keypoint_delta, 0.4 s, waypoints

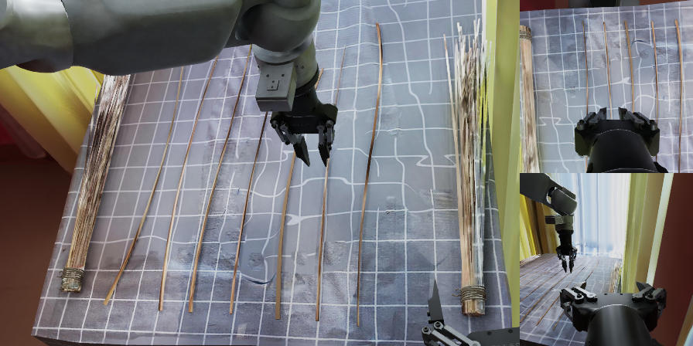R 65 692 301, -1 25 97, 100 -2 1, 102. L -129 800 556, -2 100 -8, -98 -1 19, 25. Camera 869, -22 80 55, 97 26 0

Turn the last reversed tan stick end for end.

L523487502496500497505500494
